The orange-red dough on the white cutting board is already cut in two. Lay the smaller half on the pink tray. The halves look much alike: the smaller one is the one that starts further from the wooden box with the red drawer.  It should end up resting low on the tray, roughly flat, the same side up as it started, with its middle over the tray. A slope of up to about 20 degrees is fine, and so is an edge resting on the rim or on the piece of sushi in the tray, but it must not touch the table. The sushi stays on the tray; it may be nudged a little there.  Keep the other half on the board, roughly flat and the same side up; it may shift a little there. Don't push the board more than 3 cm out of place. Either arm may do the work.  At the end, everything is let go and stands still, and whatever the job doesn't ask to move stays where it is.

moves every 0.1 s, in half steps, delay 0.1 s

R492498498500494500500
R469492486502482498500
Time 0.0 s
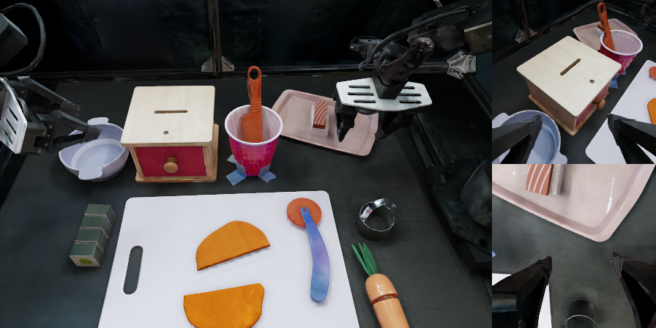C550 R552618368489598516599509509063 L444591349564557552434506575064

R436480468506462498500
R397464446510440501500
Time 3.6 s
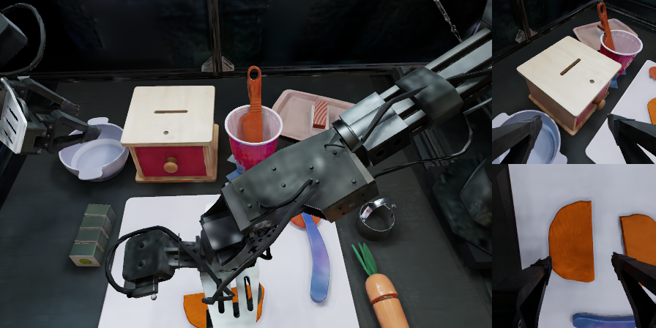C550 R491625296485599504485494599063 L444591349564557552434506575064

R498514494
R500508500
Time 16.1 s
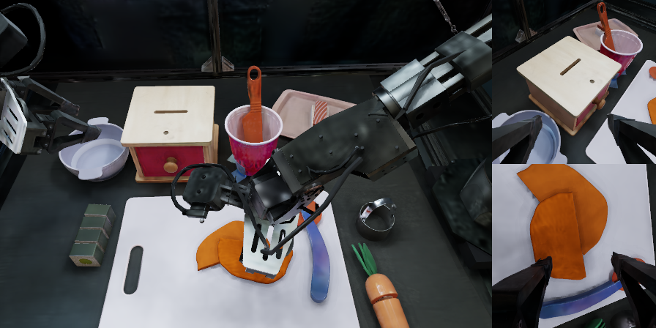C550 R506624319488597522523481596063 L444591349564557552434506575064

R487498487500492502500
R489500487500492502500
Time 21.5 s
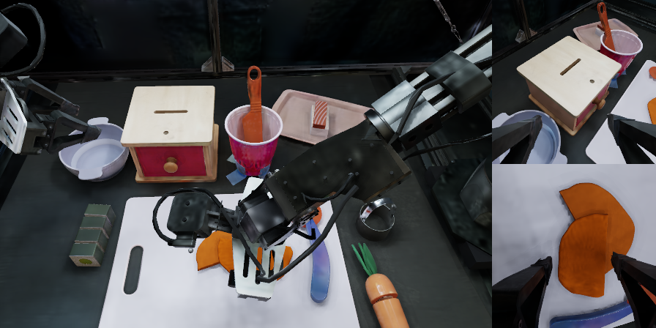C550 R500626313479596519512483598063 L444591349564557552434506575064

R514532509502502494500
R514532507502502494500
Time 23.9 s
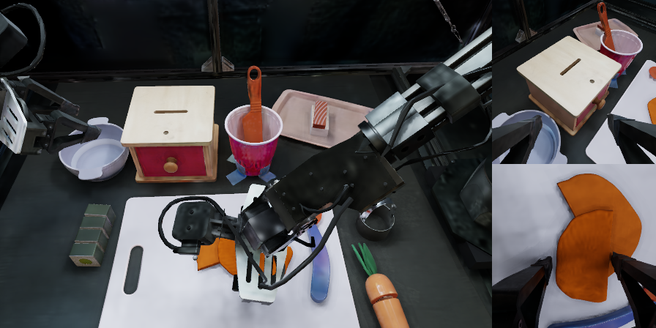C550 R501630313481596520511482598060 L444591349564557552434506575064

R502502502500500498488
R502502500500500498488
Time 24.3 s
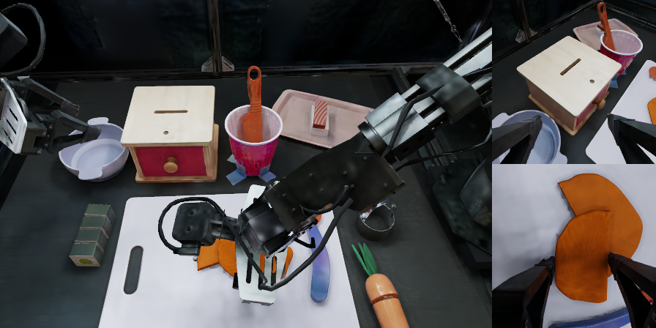C550 R501630313481596520511482598056 L444591349564557552434506575064

R502502500500500500494
R500490500500500500494
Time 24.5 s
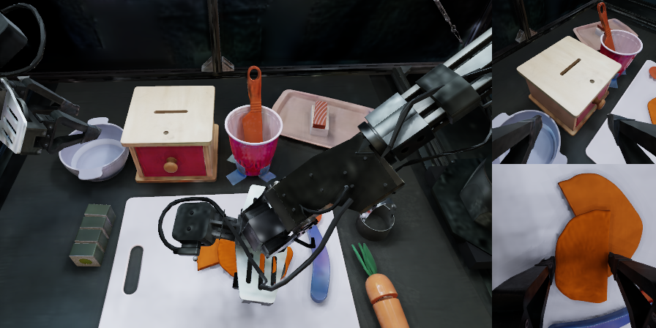C550 R501630313481596520511482598056 L444591349564557552434506575064

R502482500500500498504
R502472500
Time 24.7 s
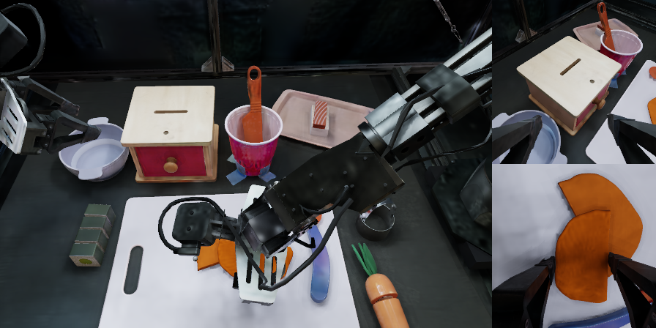C550 R502630314482596520511481598056 L444591349564557552434506575064

R498462500
R492454498
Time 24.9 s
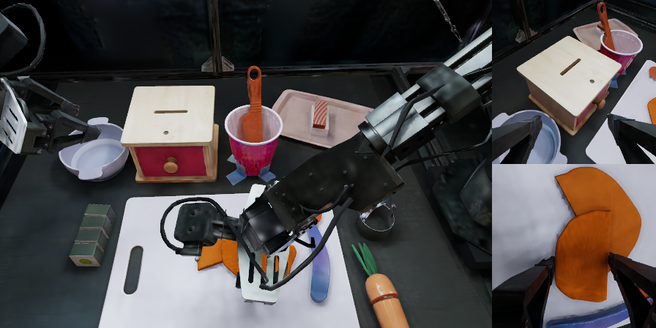C550 R503630314485597521511480597056 L444591349564557552434506575064

R486444495498502508500
R480450493495500510500
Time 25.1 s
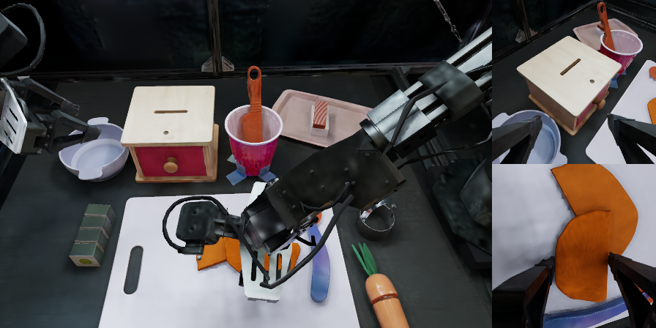C550 R504628315486597522511480597056 L444591349564557552434506575064

R482460493495500510500
R482466493495500510500
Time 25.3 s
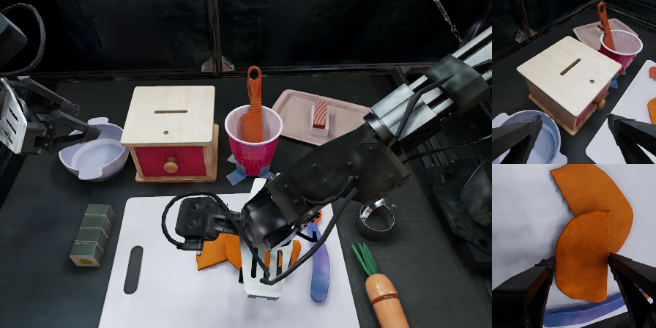C550 R504627314486597521511480597056 L444591349564557552434506575064

R482468495498500508500
R482470495498500508500
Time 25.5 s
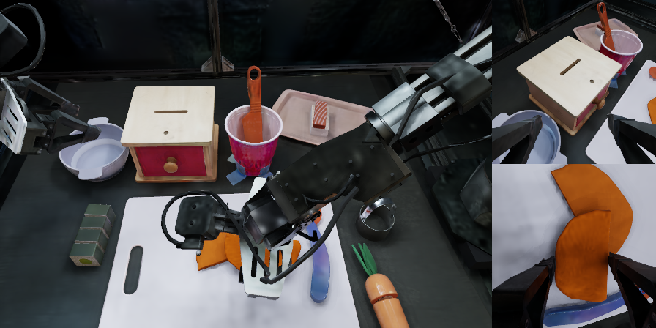C550 R504626314486597521511480597056 L444591349564557552434506575064

R482470495498500508500
R486476497498500508500
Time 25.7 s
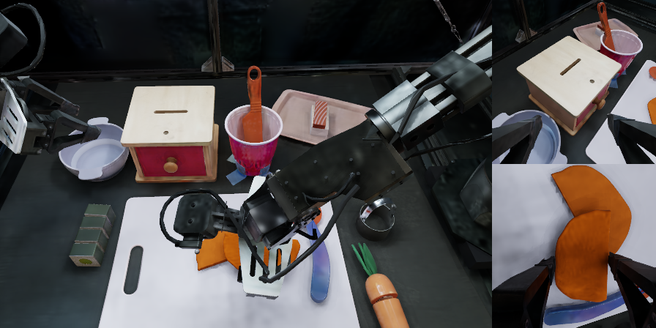C550 R503625314484597521512481597056 L444591349564557552434506575064

R492488498
R494492498
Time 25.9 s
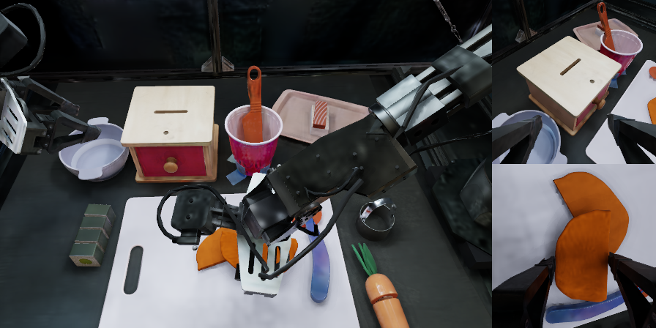C550 R502623314483596520512481598056 L444591349564557552434506575064

R496496500
hold
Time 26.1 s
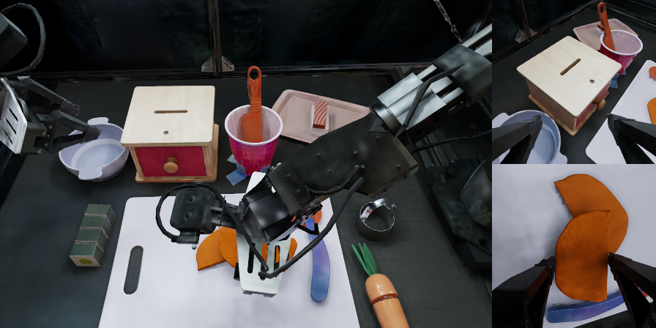C550 R502623314482596520512482598056 L444591349564557552434506575064

hold
hold
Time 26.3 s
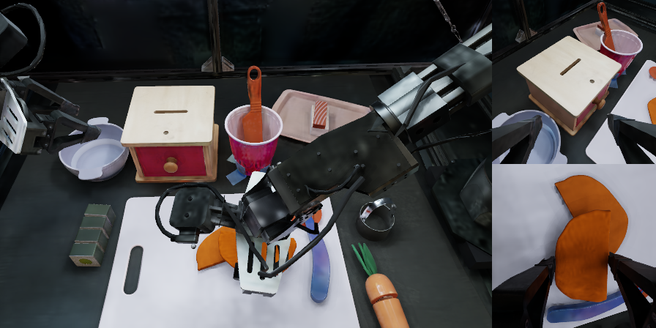C550 R502623314482596520512482598056 L444591349564557552434506575064

hold
R505494512498506500500
R528480544496526500500
R559462584494550502500
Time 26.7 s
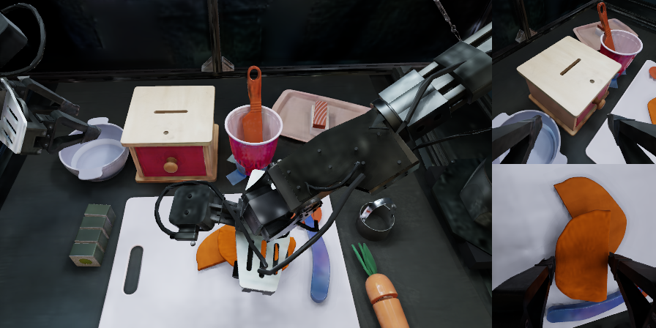C550 R502621316481596520517483597056 L444591349564557552434506575064

R595454616490572501500
R623456625488584499500
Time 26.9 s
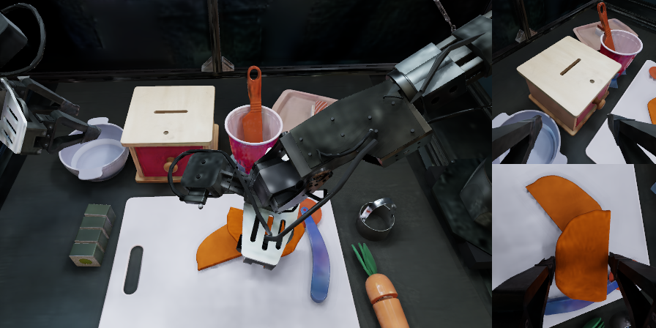C550 R508615325483596520537487592056 L444591349564557552434506575064

R641464616488590499500
R643478596490584499500
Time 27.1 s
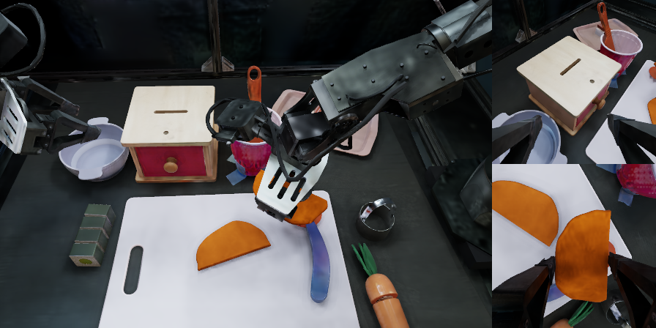C550 R520610336487597521562492578056 L444591349564557552434506575064

R626492567492568498500
R592506539494544494500
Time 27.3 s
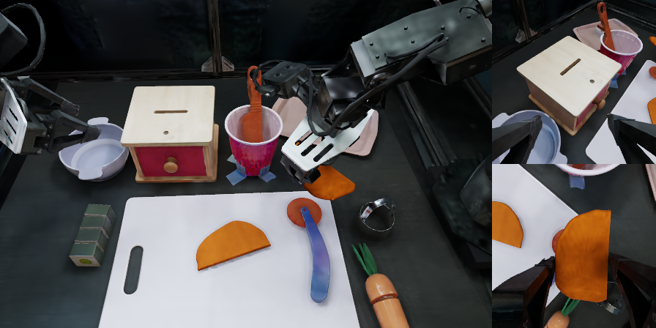C550 R530607344489597521578495562056 L444591349564557552434506575064

R553514517496520492500
R530518504496508492500
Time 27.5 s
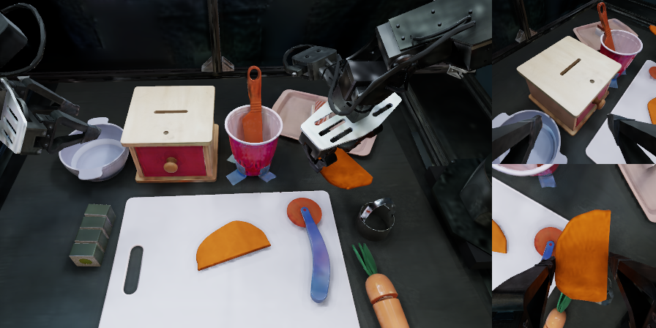C550 R535606346491597520583496556056 L444591349564557552434506575064

R518520499498504492500
R516520499498502492500
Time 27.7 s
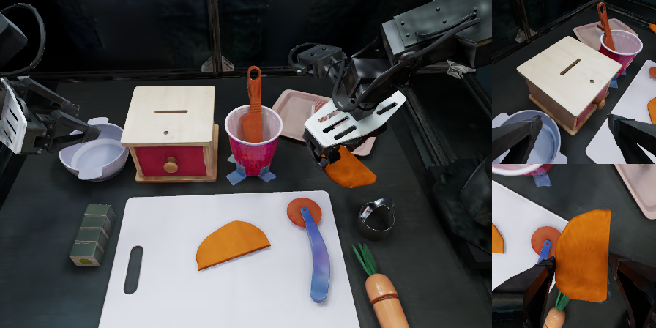C550 R535606346491598520584497555056 L444591349564557552434506575064

R516520499501500490500
R516520499500500492500
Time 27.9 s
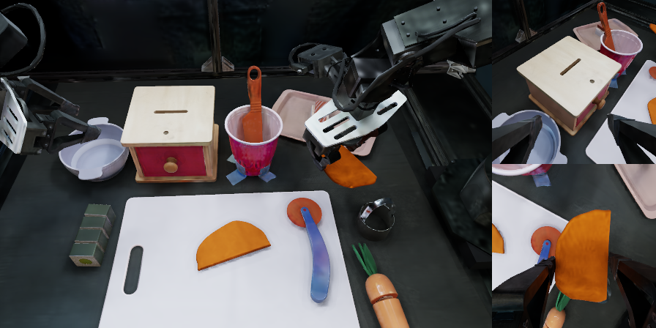C550 R536607346492598520584496555056 L444591349564557552434506575064

R512518499500500492500
R506512498
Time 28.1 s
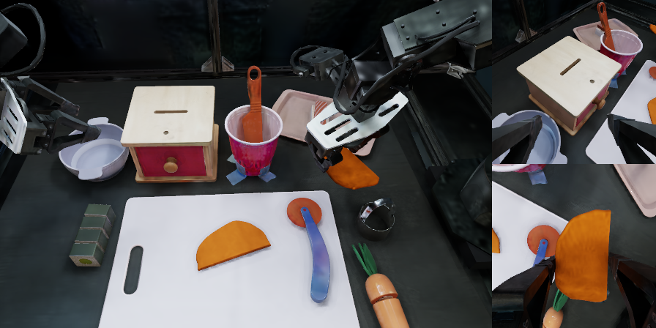C550 R537608346493598520584495555056 L444591349564557552434506575064

R502506498
hold
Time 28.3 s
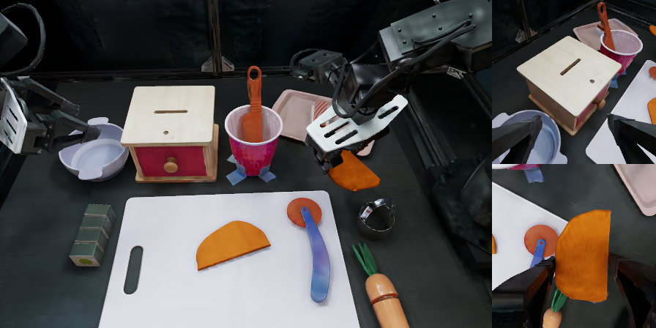C550 R537609346494598520584494554056 L444591349564557552434506575064

hold
hold
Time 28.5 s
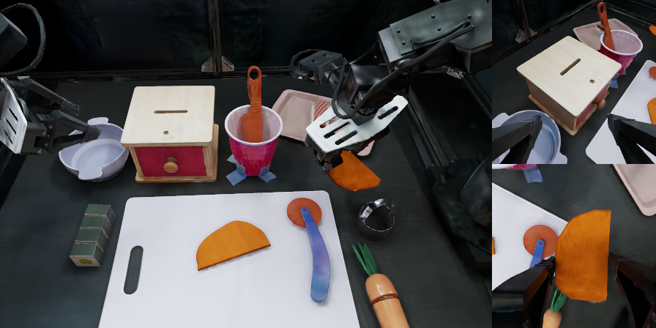C550 R537609347496598520585493553056 L444591349564557552434506575064

R501504510498506500500
R504512538498524498500
R509522579498546496500
R519532619498570494500
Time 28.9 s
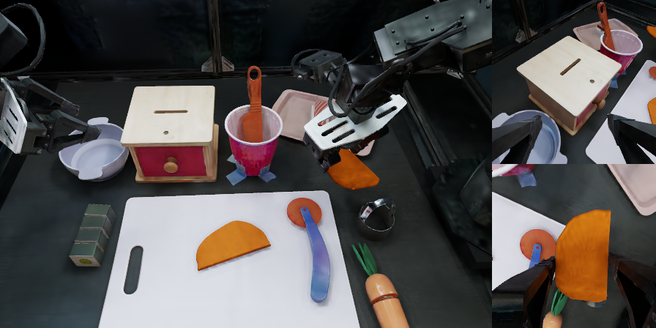C550 R539612354502598520592491539056 L444591349564557552434506575064

R532538644498584494500
R547538653498590494500
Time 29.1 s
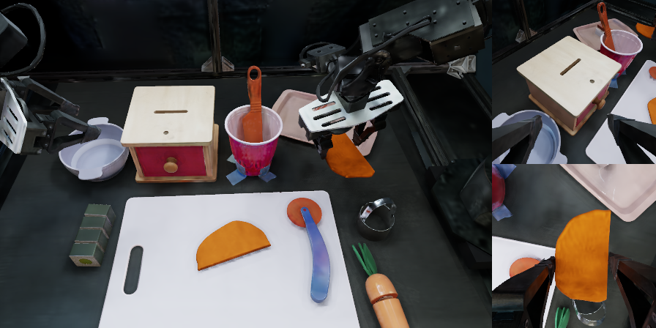C550 R542615363508598518597489520056 L444591349564557552434506575064

R562540648498588496500
R569536630498580496500
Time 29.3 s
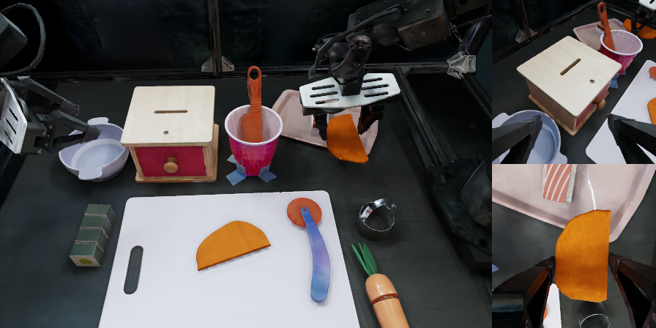C550 R548619375515598514599486492056 L444591349564557552434506575064

R562530604498566498500
R540516568500544498500
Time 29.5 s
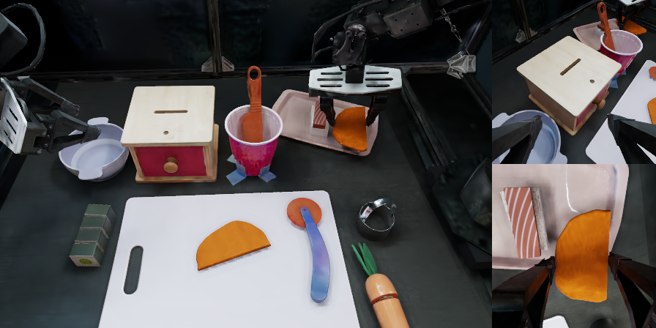C550 R556623386520598509593483467056 L444591349564557552434506575064

R516504537500522502500
R499496516502506502500
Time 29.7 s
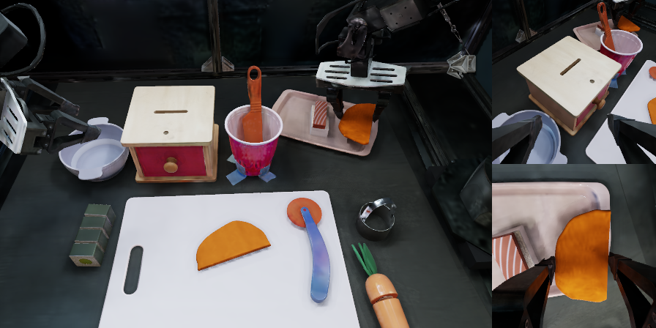C550 R558624388521597507591483463056 L444591349564557552434506575064

R493494510
R494494508
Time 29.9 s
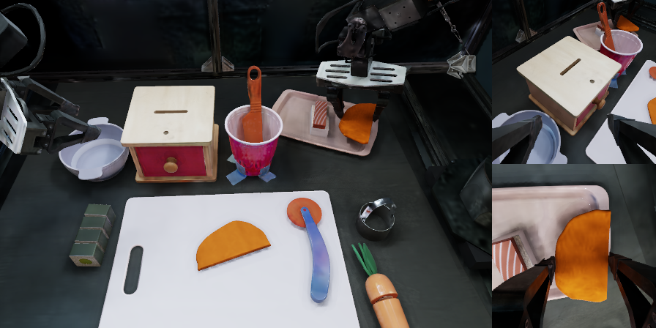C550 R558624388522597507591483463056 L444591349564557552434506575064

R493492510
R493492510
R496494506
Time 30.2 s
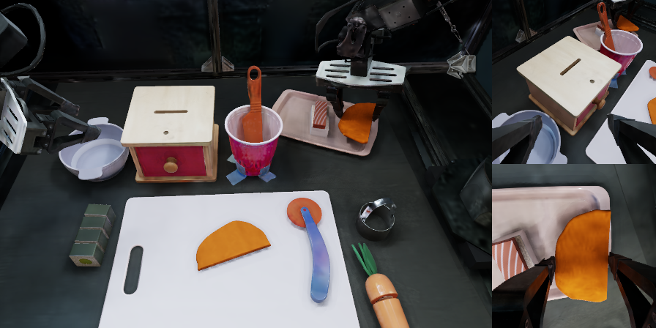C550 R557624388521597508591483462056 L444591349564557552434506575064

R498496504
R500496504
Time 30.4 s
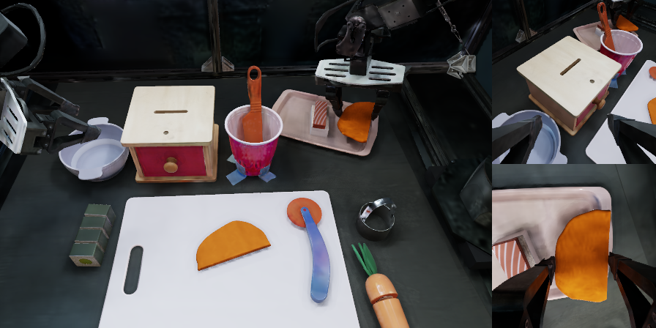C550 R557624388521598508591484462056 L444591349564557552434506575064

R500496504
hold
hold
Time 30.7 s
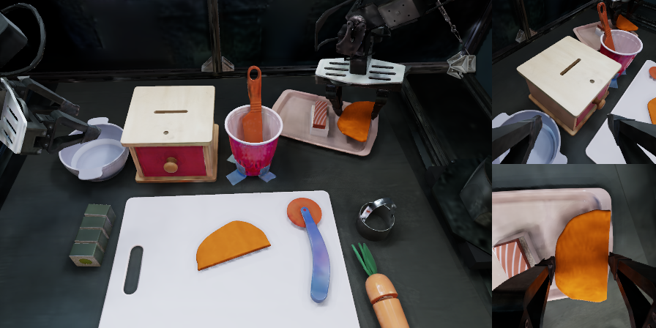C550 R557624389521598508591484462056 L444591349564557552434506575064

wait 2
R498504502
R500510502
R500512502
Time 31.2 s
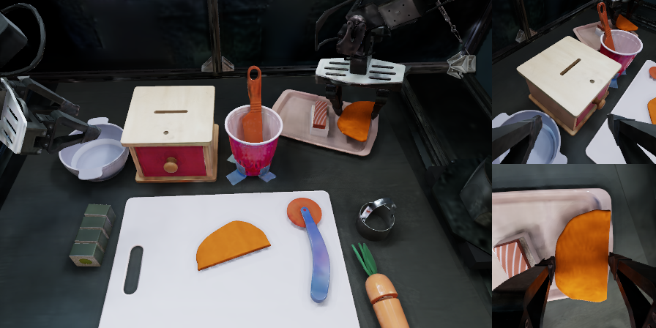C550 R557624389520598509591485462056 L444591349564557552434506575064

R502516502
R504520498
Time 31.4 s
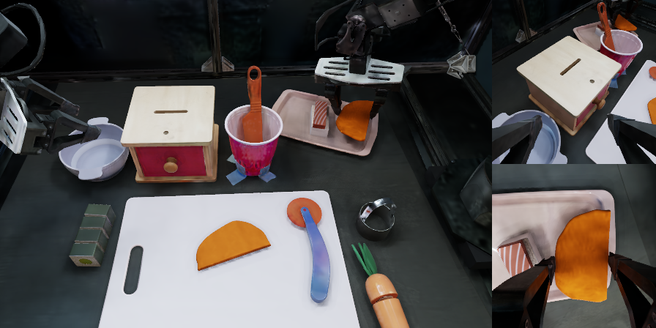C550 R556624390519598509591486462056 L444591349564557552434506575064

R504520498
R506520494
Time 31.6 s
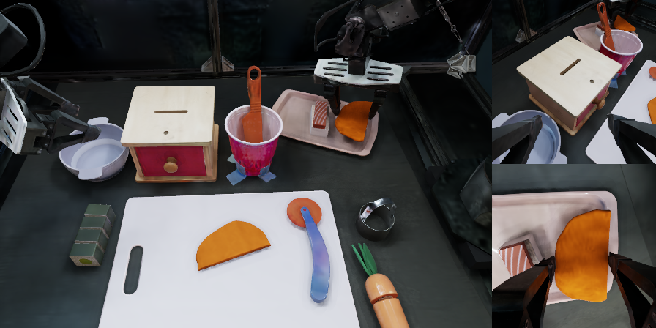C550 R556625390519598509591486462056 L444591349564557552434506575064

R506520494
R508520494
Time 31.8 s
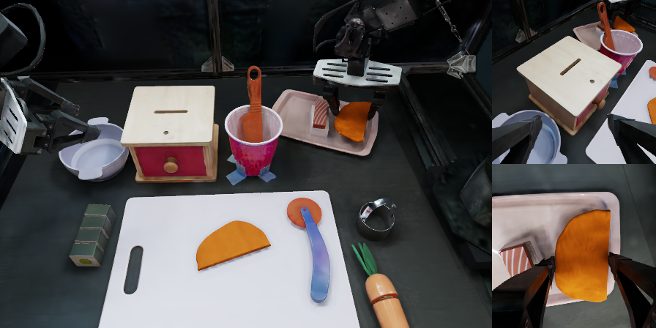C550 R556626390519598509592486462056 L444591349564557552434506575064

R510520493
R511520491
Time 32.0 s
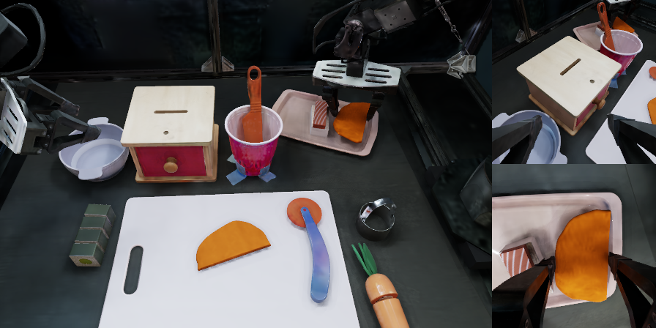C550 R556626391519598510592486462056 L444591349564557552434506575064

R511522491
R511522491
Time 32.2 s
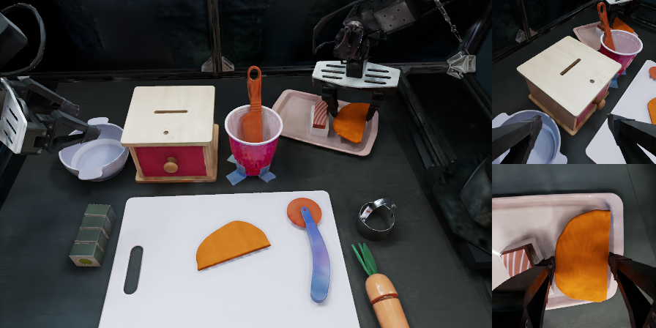C550 R555627391518598510592486462056 L444591349564557552434506575064

R511522491
R513524489
